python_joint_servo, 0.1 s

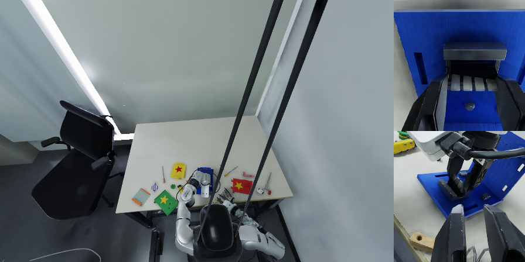R joints 13 -48 25 -35 10 -1 0, 229 -72 82, 77 60 -19, 62 -68 37, 14. L joints -88 12 -69 62 40 -64 -61, 324 6 28, 11 -3 -99, 15 99 -1, 36. Camera -77 75 1094, 65 -4 -76, -9 -100 -2
right.servo_j([0.219, -0.845, 0.440, -0.610, 0.177, -0.016, -0.007])
right.gripper.move(0.014)
left.servo_j([-1.534, 0.212, -1.202, 1.090, 0.701, -1.115, -1.059])
left.gripper.move(0.036)

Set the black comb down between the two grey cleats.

right.gripper.move(0.013)
left.servo_j([-1.533, 0.210, -1.205, 1.094, 0.708, -1.111, -1.050])
left.gripper.move(0.048)
